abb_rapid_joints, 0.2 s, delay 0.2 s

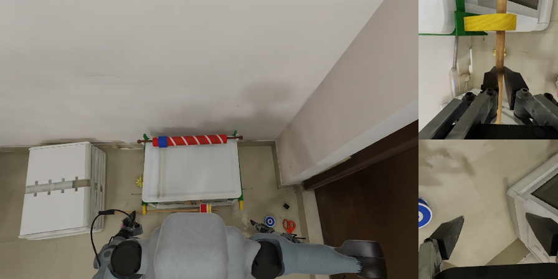R joints -105 4 -17 108 -76 -25 11, 128 -317 144, 48 38 -79, 20 83 52, 81. L joints 146 -69 -57 -131 55 -7 8, 167 347 274, 71 -5 -71, -71 -3 -71, 10. Camera 65 -25 1568, 37 -1 -93, 0 -100 2
T_ROB_R: MoveAbsJ [-105.1,4.5,-16.6,108.5,-75.8,-24.9,10.7], vmax, fine, tool0;
T_ROB_R: g_MoveTo 81.5;
T_ROB_L: MoveAbsJ [146.4,-69.4,-56.8,-131.2,54.8,-6.8,8.3], vmax, fine, tool0;
T_ROB_L: g_MoveTo 9.8;

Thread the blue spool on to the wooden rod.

T_ROB_R: MoveAbsJ [-104.6,8.4,-17.3,107.5,-85.2,-27.9,-4.3], vmax, fine, tool0;
T_ROB_R: g_MoveTo 82.3;
T_ROB_L: g_MoveTo 0.0;
